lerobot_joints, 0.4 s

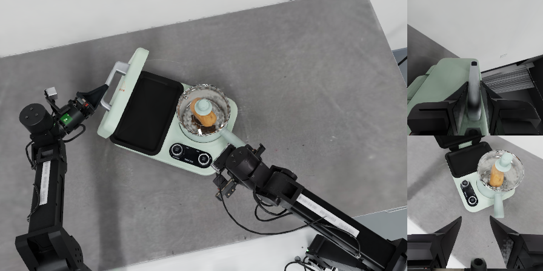R joints 40 78 71 -48 2 4, 282 -83 187, 43 30 -85, 58 -81 1, 61. L joints 5 112 84 15 57 -55, 541 201 236, 60 -78 -15, -20 -33 92, 23. Camera 123 12 1120, 26 -5 -96, -20 -98 0
{"right_j1.pos": 40.5, "right_j2.pos": 78.1, "right_j3.pos": 70.9, "right_j4.pos": -48.2, "right_j5.pos": 1.9, "right_j6.pos": 4.0, "right_grip.pos": 70, "left_j1.pos": 4.7, "left_j2.pos": 112.2, "left_j3.pos": 83.6, "left_j4.pos": 14.5, "left_j5.pos": 57.5, "left_j6.pos": -55.4, "left_grip.pos": 26}

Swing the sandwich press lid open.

{"right_j1.pos": 40.5, "right_j2.pos": 78.1, "right_j3.pos": 70.9, "right_j4.pos": -48.2, "right_j5.pos": 1.9, "right_j6.pos": 4.0, "right_grip.pos": 71, "left_j1.pos": 12.2, "left_j2.pos": 126.0, "left_j3.pos": 91.0, "left_j4.pos": 38.5, "left_j5.pos": 66.7, "left_j6.pos": -94.2, "left_grip.pos": 0}
